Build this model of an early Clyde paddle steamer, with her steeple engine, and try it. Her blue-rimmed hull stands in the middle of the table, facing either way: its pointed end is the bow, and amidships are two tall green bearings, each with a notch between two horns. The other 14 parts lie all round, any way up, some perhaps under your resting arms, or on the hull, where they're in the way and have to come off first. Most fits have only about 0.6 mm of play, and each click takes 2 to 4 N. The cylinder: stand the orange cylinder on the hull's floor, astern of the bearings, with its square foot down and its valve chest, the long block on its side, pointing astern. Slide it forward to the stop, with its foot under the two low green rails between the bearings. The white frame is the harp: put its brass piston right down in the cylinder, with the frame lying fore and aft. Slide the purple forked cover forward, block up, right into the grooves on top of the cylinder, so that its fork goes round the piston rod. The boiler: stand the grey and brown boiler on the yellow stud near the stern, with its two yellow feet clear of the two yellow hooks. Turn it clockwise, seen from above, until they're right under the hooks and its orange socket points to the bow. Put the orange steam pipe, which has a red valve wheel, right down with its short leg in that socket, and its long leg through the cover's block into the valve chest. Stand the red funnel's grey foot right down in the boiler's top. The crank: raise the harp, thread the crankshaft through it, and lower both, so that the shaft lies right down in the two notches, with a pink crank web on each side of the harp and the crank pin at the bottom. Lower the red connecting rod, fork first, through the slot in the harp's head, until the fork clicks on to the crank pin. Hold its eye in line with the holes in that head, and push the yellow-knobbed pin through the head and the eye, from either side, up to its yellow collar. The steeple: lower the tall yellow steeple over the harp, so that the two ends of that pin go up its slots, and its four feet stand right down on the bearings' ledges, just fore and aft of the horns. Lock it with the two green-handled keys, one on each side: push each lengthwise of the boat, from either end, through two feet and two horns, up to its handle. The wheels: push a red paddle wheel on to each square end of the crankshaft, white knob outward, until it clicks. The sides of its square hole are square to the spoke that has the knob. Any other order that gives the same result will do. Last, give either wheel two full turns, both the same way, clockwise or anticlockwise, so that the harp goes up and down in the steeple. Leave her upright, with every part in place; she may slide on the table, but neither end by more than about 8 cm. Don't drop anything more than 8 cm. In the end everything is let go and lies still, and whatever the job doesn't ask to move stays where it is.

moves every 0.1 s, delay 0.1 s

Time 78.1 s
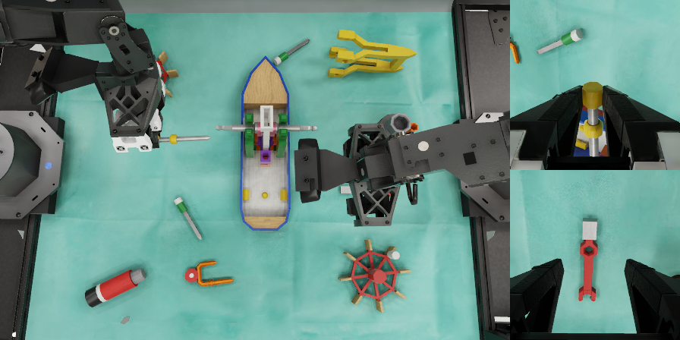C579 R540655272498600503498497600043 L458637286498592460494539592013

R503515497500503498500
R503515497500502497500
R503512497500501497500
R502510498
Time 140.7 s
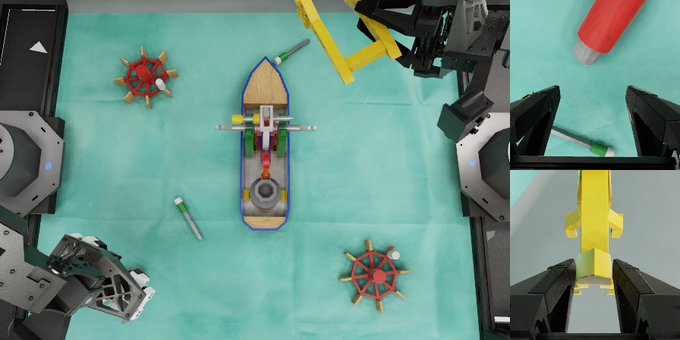C579 R530600314413535536468406515024 L444656234505600500420504560050

R485495490477506503490 L490500483509520508500
R485495490477506503490 L490499483509519508500
R485495490477507503490 L490499483509519508500
R485495490477507503490 L490499483509519508500
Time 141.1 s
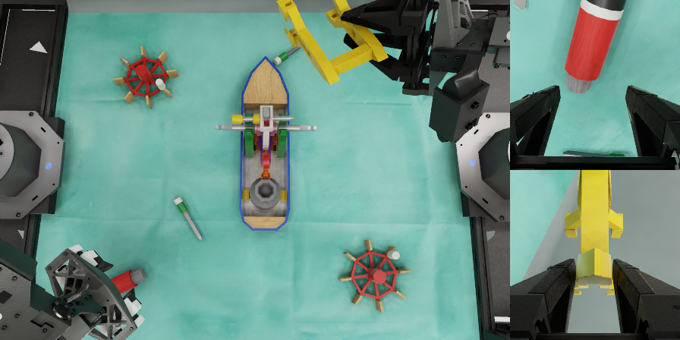C579 R526600311415542532472412539024 L440657230496599511434489575050

R485494489477507503490 L490499484508518508500
R485495489477506502490 L491499485508517508500
R485494489477507502490 L494498488505513505500
R485494490477508502490 L497497490503509503500
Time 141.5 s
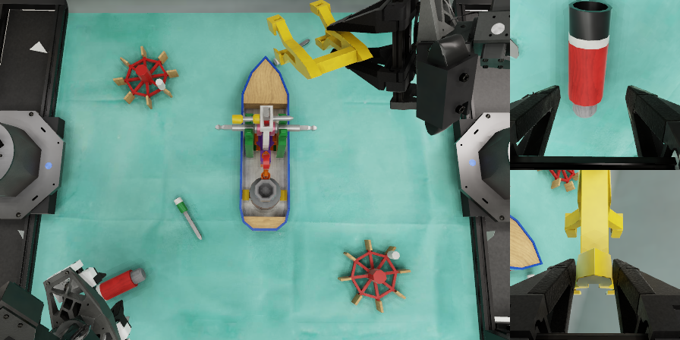C579 R522600307417549527477427564024 L436658226489597523453474584050

R485494489478507501490 L500496493501504501500
R486494489478507501490 L502496494
R486494489477508501490 L502496495
R485493489477508500490 L503496495
